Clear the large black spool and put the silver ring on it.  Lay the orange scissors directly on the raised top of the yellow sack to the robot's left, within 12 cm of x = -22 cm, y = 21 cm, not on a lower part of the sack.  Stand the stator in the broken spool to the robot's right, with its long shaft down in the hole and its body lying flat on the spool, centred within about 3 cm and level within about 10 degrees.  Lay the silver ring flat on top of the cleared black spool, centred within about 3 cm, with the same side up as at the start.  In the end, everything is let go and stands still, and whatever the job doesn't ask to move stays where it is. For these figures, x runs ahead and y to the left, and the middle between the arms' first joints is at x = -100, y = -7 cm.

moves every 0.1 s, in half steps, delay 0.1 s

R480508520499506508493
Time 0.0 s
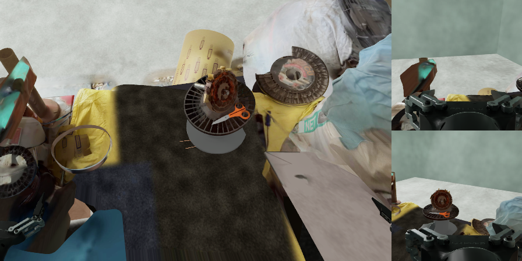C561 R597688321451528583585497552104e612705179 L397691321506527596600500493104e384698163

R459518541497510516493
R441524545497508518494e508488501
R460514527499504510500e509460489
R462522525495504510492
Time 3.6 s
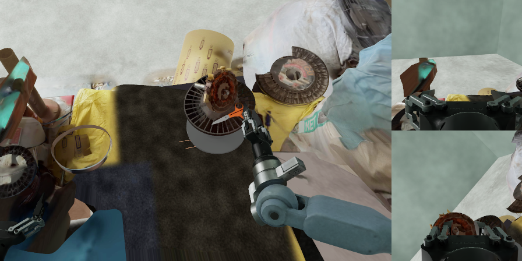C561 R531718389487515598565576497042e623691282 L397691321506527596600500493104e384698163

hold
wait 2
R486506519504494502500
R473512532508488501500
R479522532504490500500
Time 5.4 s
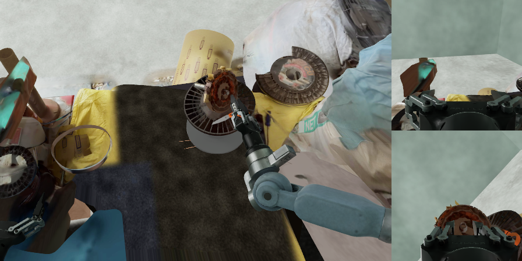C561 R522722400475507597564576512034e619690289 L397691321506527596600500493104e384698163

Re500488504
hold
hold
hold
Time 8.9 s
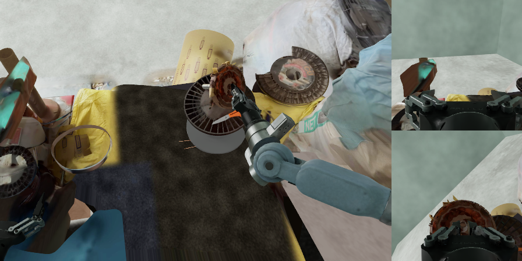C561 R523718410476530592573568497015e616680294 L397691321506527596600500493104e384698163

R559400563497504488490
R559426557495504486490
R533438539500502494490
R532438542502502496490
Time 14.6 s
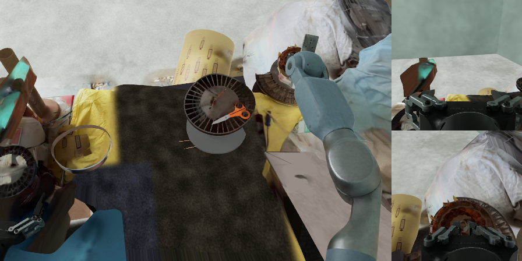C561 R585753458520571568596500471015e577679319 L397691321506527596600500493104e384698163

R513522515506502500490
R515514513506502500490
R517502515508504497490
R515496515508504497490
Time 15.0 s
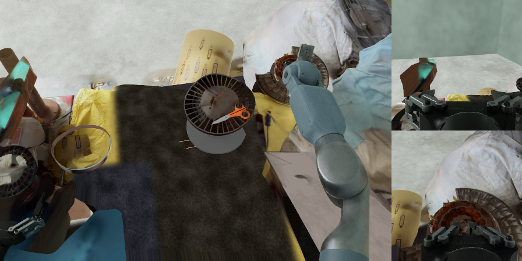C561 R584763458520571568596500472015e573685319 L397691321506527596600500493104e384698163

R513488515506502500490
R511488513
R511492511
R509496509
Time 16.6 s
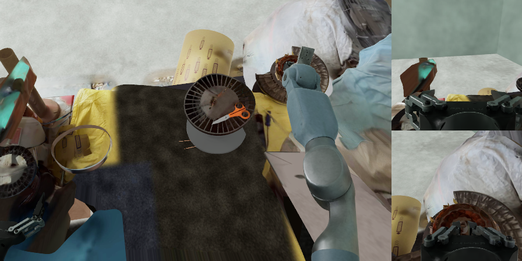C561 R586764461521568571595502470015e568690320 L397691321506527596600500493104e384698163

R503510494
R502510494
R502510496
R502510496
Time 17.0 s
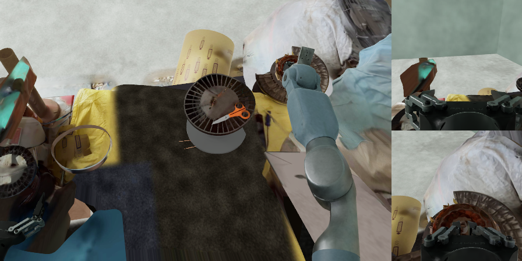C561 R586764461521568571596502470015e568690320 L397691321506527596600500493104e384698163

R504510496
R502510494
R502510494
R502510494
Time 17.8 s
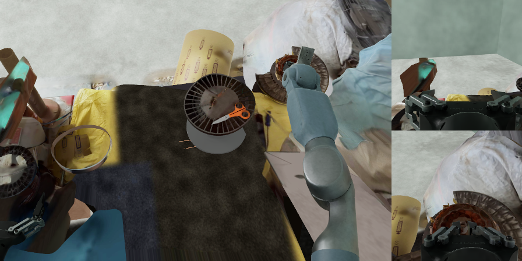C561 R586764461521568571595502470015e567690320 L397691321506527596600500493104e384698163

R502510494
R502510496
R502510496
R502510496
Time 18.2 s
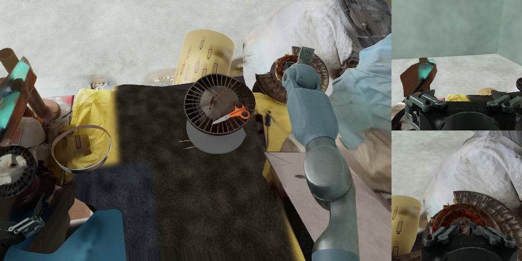C561 R586764461521568571595502470015e568690320 L397691321506527596600500493104e384698163

R502510494
R502510494
R502510494
R502508496
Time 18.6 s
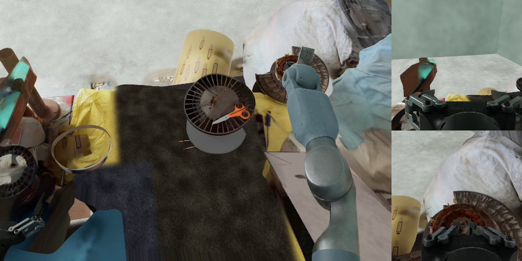C561 R586764461521568571595502470015e568690320 L397691321506527596600500493104e384698163

R502510496
R502510496
R502510496
R502510494
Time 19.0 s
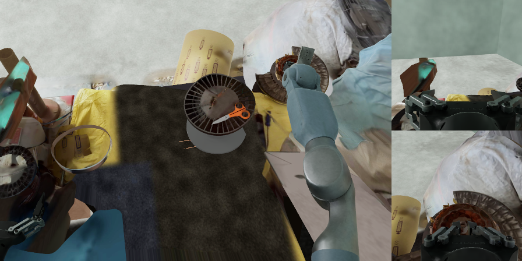C561 R586764461521568570595502470015e568690320 L397691321506527596600500493104e384698163

R502510494
R502510496
R502510496
R502510496
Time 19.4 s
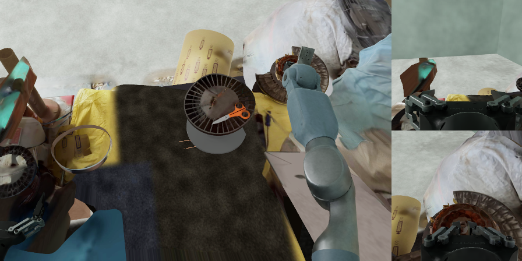C561 R586764461521568570595502470015e568690320 L397691321506527596600500493104e384698163

R502510494
R502510494
R502510494
R502508496
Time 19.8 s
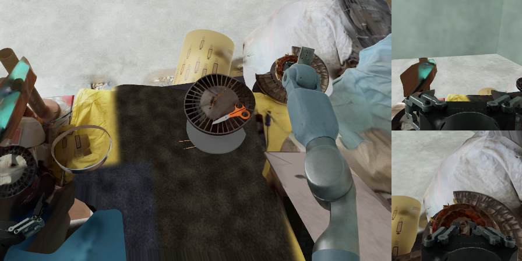C561 R586764461521568571595502470015e568690320 L397691321506527596600500493104e384698163

R502508496
R502510496
R502510496
R502510496
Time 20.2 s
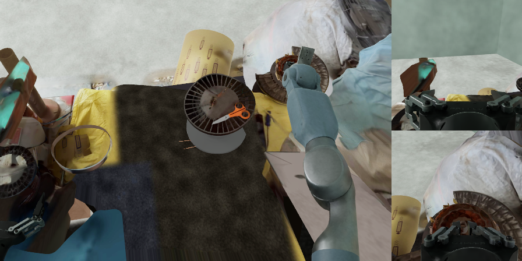C561 R586764461521568570595502470015e568690320 L397691321506527596600500493104e384698163

R502510494
R502510494
R502510496
R502508496
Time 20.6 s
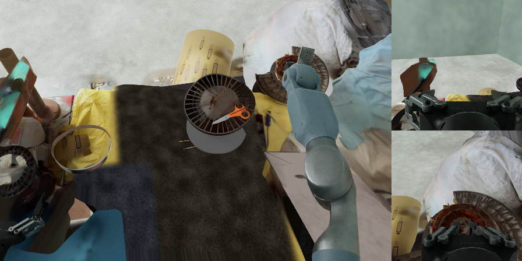C561 R586764461521568571595502470015e568690320 L397691321506527596600500493104e384698163

R502508496
R502510496
R502510496
R502510494498500498522 L525506516496506502495
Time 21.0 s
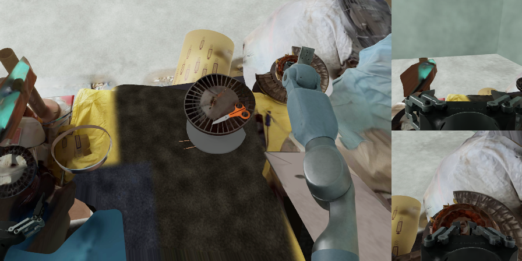C561 R586764461521568570595502470015e568690320 L397691321506527596600500493104e384697164

R502510494498500498522 L549514532494512504495
R500508496500500498519 L563518539492516505500e450444546
R502504498500500500506 L540514525494510502500e468448527
L536514523494508502494
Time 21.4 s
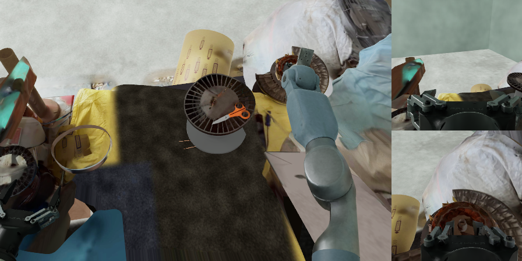C561 R586765461522568570595501470035e568690320 L406693327513531594599502486100e377691170

L547516532494510502494
L561516539492516505500
L538514525494510502500
R498482494 L534514525494508502494e476470544
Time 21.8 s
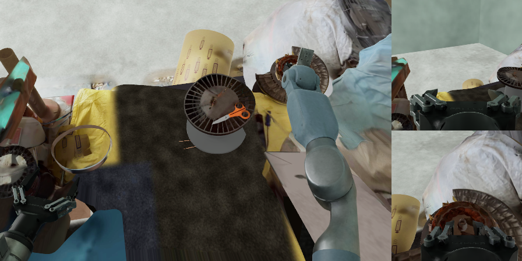C561 R586766461521568570595501470035e569689320 L415695333519535592597504478094e370685181

R495462490 L549518532494512504494e471464563
R487448493 L559518537492514505500
R478468498 L534512525494508502500
R477466492 L536510525496510502494
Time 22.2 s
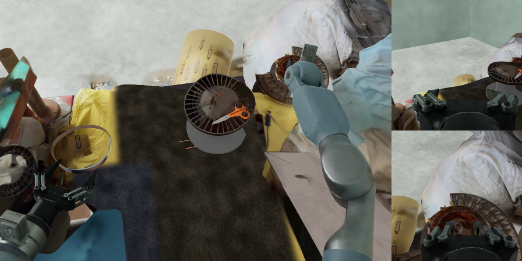C561 R587759459522568570595500470035e577683318 L425698339526539588595505470089e364680193

R485454483 L549514534494512504494
R485438485502496500500 L559518539492514505500
R481462492 L536514523494508502500
R481464486e525460488 L532514523494508502495
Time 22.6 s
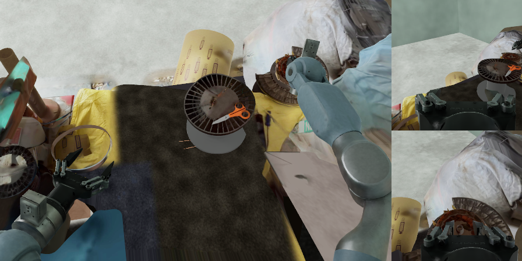C561 R585750456521568570596500470035e584675316 L435700345532543585592507462084e361676207

R482450475502498500500e537452481 L549518532492512505495
R484432473 L559520539492514505500
R484460481 L534514525494508502500
R478462480502496500500 L532516525494508502494
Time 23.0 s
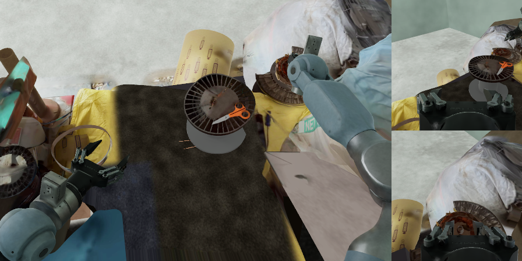C561 R583741451521568570596500471035e591667313 L444703352537547580589507454079e360673221

R482450471502496500500 L547518534494512504494
R481436469504496500500 L559520539492514505500
R482458481 L534514525494508502500
R480462478502494502500 L534514525494508502494e512468549
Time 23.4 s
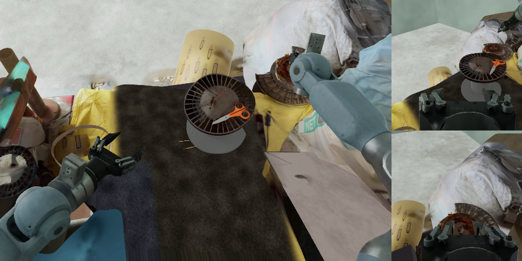C561 R581732446520567572596500473035e597662308 L454705358542551575585508447074e362670235

R485454465500494500500 L547518532492512505494e520458567
R487440461502494500500 L555514540493514507500
R480460476502494502500 L531508530496506502500
R485466469500492500500 L532510527496508502494
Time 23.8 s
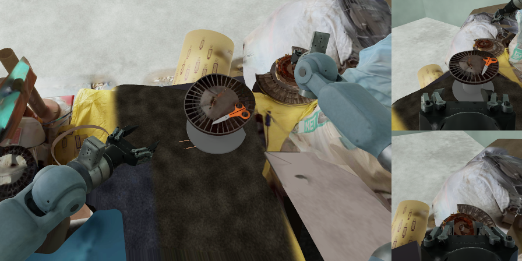C561 R579723440518566573597500476035e603657303 L463708364546556569580507440069e366664247

R492462456498492500500 L547516534494512504494e533458561
R494450452500490500500 L556520542492514505500e544446573
R489468469500492500500 L529510530496506504500
R491472465500492500500e523478468 L527508530496506504495
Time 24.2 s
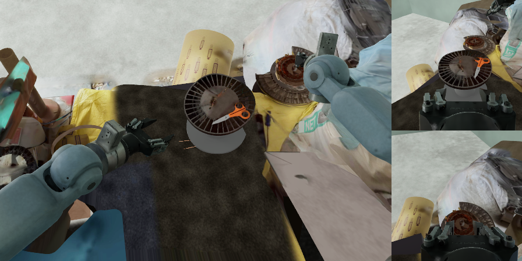C561 R578716432513567573598501481035e610654296 L473711370551560562574507433064e372657259

R494470448498488500500e534478455 L549514534492512505495
R501462440498486500500 L556516544492514505500e560454567
R497476462500490500500 L531512530496506502500e543454539
R495478462500490500500 L525510532498506506494
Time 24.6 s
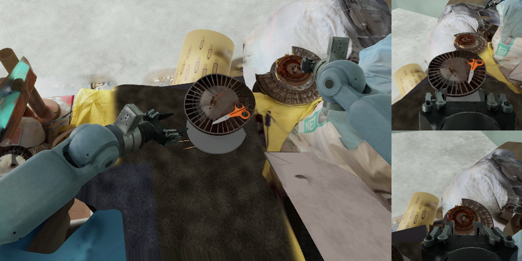C561 R578710422508568573599501489035e617652288 L483714376554563555568505427059e381652270

R496476448498486500500 L545514536495512506494
R501466440498486500500e534488445 L556518542492512505500
R497476462498490500500e515480465 L529512530496506502500e549470534
R495488486 L530514528496506502495e555468532
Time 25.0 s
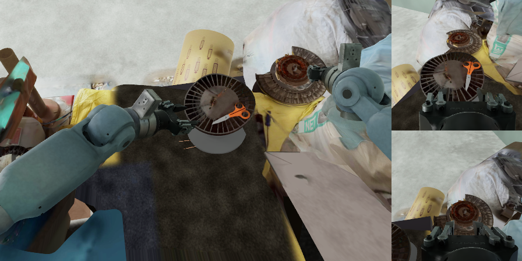C561 R578705412502570572600501497035e622651280 L492717381556567548562504422054e391648279

L541522535497510506495
L555524540495512506500
L530520528496506502500
Re492476497 L526524526496504502500e550494528
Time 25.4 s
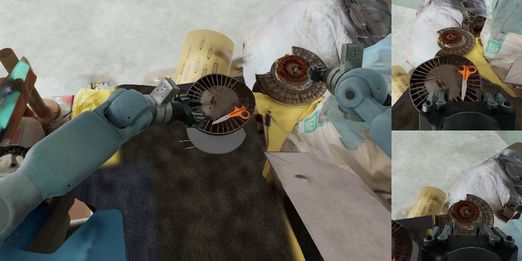C561 R578705411501570572600501498035e623649278 L502720387558570542556503417050e403645288

Re490472497 L540536527496508504500e565498537
R500496502 L548538526496510504500
L528526522496504502500
L520526518498502502500
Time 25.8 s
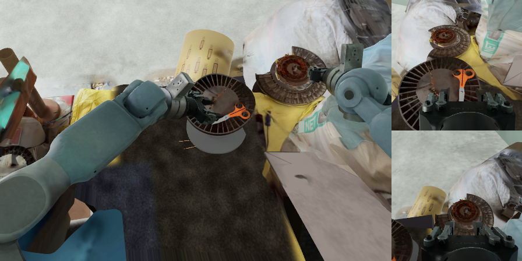C561 R578705411501570571600501498035e622646278 L510726391559572536551501414050e414646294

Re492480499 L521526512498504502500
Re492476497 L521530508
R504496502 L517522509498502502500
L515518507
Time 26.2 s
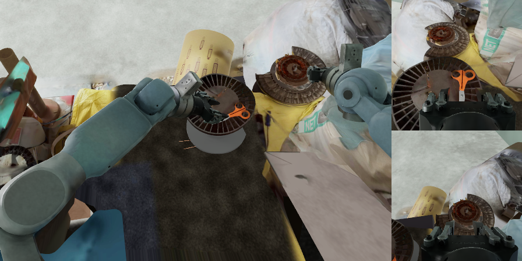C561 R578705411501570572600501498035e621643278 L515731393559573534549501413050e420649297

L511514507500502500500
Re492480499 L506514505
Re490476497 L506512503498502502500
R502496502 L508510501
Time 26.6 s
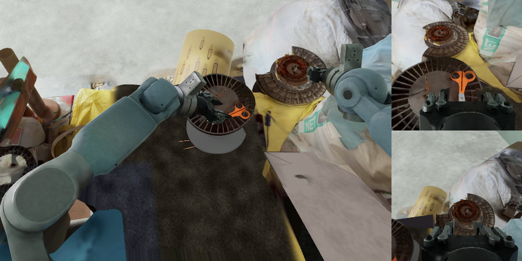C561 R578705411500570571600501499035e620642278 L517734394559574533548500412050e422651299

R502500500 L506510503
L504512504
Re492482499 L504510502
Re492482499 L502506502
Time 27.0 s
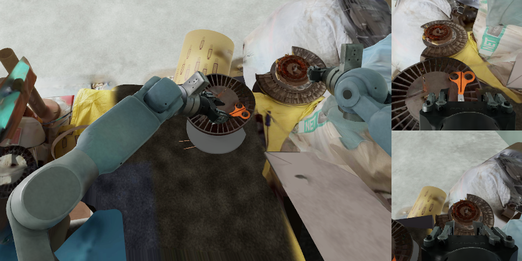C561 R578705411501570572600501498035e619640277 L518735395559574532548500412050e424651300

L500504502
hold
hold
hold
hold
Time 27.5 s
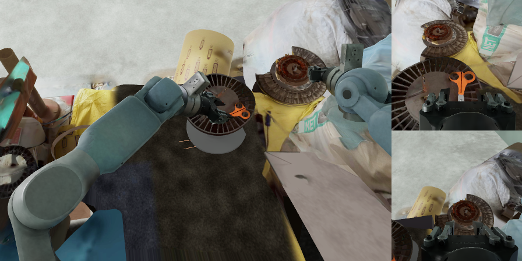C561 R578705411501570572600501498035e618638277 L519735395559574532548500412050e425652300

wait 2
L502506502500502500500
L502512502
L502516502
L502514504
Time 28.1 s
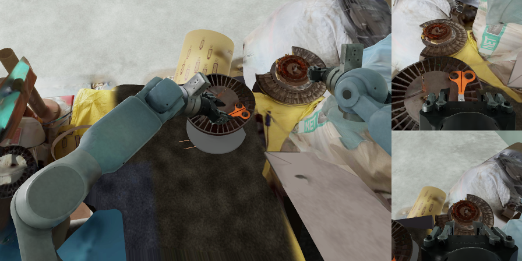C561 R578705411501570572600501498035e618638277 L519737395559574531547500412050e426653301

L502512504500502500500
L502512504
L502514504
L502512502
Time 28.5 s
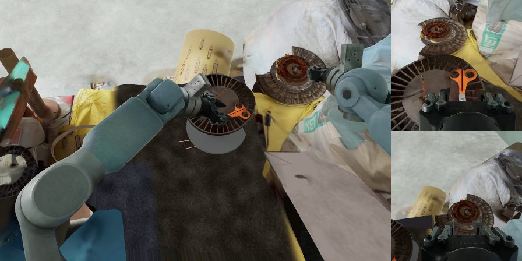C561 R578705411501570572600501498035e618638277 L519740396559574531546500411050e427655301

L500514500e496520504
L500514502e494522504
L502510500
L500510502
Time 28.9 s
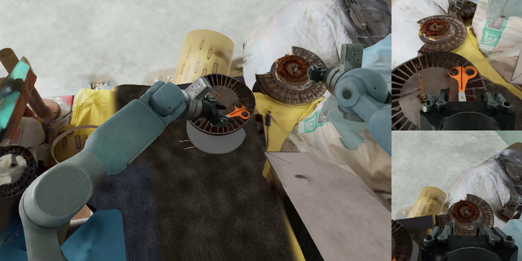C561 R578705411501570572600501498035e618638277 L520743396559575531546500411050e426658302

L498510502
L500510502
L500510502
L498514500
